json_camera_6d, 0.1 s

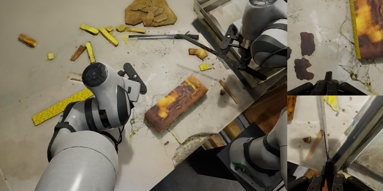R 414 -119 885, 25 42 87, 47 -84 27, 17. L -67 14 877, 16 19 97, 55 79 -25, 1. Camera 943, 0 -31 -95
{"right": {"position": [0.414, -0.119, 0.885], "rotation": [-0.849, -0.341, 0.404, 0.466, -0.843, 0.267], "gripper": 0.017}, "left": {"position": [-0.067, 0.014, 0.877], "rotation": [0.816, -0.577, -0.024, 0.554, 0.794, -0.252], "gripper": 0.001}}

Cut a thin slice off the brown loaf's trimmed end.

{"right": {"position": [0.378, -0.089, 0.882], "rotation": [-0.785, -0.454, 0.422, 0.580, -0.777, 0.245], "gripper": 0.000}, "left": {"position": [-0.023, 0.002, 0.868], "rotation": [0.778, -0.619, -0.106, 0.583, 0.775, -0.244], "gripper": 0.000}}
